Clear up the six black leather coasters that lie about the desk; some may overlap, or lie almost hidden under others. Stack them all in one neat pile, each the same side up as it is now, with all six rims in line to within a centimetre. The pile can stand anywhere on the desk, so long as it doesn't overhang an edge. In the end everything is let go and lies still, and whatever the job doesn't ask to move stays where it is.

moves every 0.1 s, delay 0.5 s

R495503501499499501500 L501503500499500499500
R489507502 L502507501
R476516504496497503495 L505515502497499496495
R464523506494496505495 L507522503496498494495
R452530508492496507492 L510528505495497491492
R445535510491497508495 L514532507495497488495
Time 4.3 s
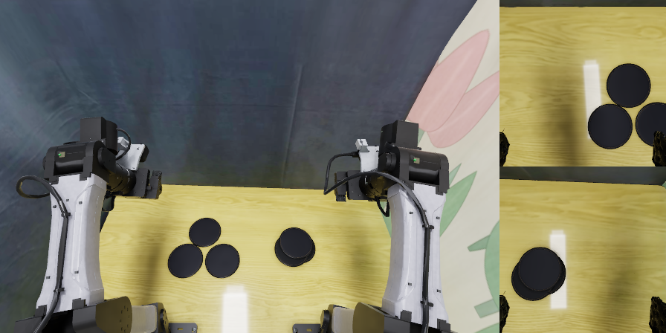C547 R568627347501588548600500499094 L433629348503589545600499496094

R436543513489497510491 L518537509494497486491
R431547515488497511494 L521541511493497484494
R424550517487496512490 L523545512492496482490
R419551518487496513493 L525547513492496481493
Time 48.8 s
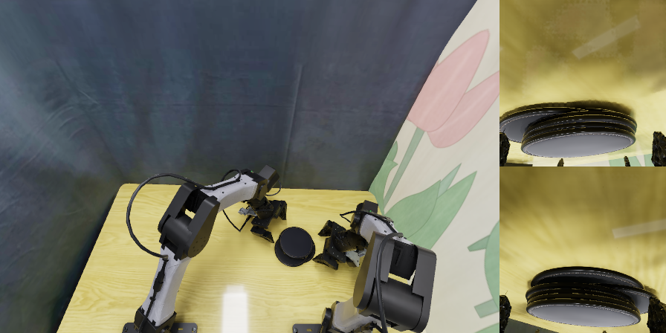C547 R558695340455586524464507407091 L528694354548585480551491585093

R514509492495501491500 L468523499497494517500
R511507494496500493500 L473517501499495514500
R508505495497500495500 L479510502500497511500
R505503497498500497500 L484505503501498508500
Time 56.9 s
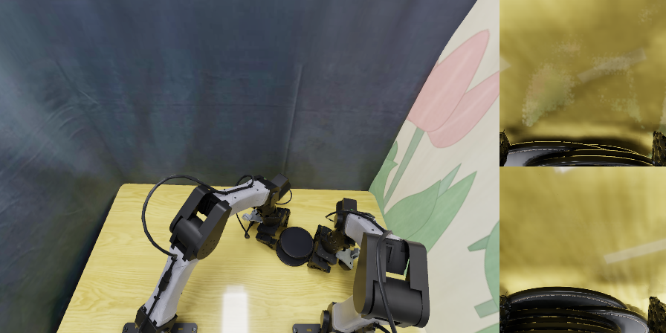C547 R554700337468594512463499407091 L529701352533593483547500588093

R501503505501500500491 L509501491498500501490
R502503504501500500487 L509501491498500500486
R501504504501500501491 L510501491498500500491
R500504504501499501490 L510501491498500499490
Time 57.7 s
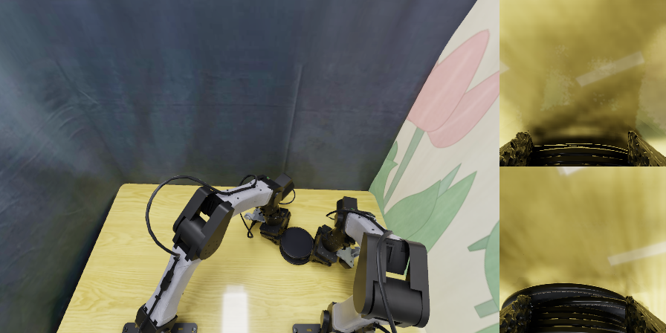C547 R556700339470595513461500408058 L530701353531594484546499589059

R496504503501499503500 L511501490
R499504501501499503500 L507501491
R503503499 L503500492
R503503499 L503500491
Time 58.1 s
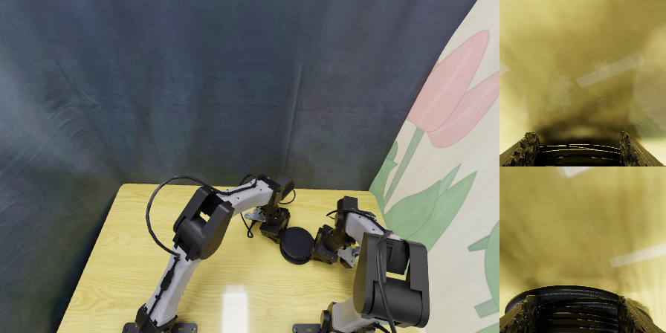C547 R556700339471595513461501408052 L530701353530594485546500589054

R501503500 L503500491497500499500
R501503500 L503500491497500499500
R501503499 L503500491
R501503500 L504500492
R501503500 L504500492
R501503499 L503500492
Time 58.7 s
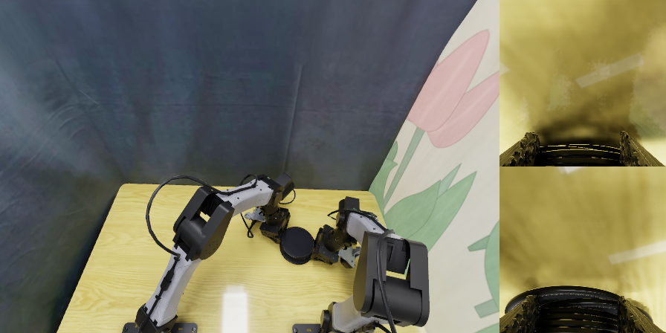C547 R556700339469594514461501408052 L530701353530594485546500589054

R501503499 L504500492
R501503499 L503500492
R501503499 L503500492
R501503498 L503500491
R501503498 L503500492
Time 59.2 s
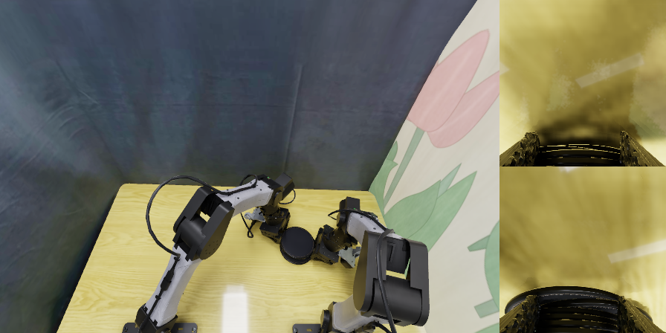C547 R556700339468594514462501408052 L530701353530594485546500589054

R501503498 L503500492
R502501498 L500500495
R503500497 L496499499
R504500498499500498517 L495499499497501498516
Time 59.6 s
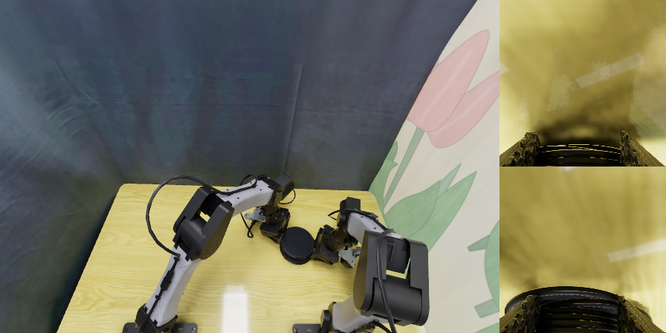C547 R556700339467594514462501407052 L530701353530594485546500589054

R505500498499500498517 L495499499497501497516
R503500496497500497525 L495499499497501496525
R501501493495501497517 L493500499497500496517
R500502490493501496517 L494500499497501496517
R499504488491502496509 L493500498498501496509
R499505488491502496500 L493500498499501497505
R499505487491502496500 L492501498
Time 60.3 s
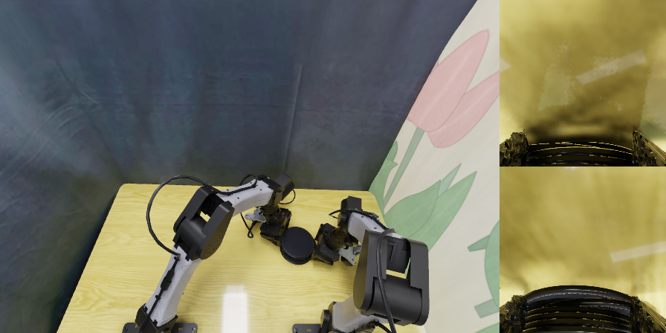C547 R557700342468593518463505407076 L531701352533593483546501589077

R499506487492502496500 L491501499
R499507487492502497500 L492501499
R499508487492502497500 L493501498
R499509487492502497500 L493501498
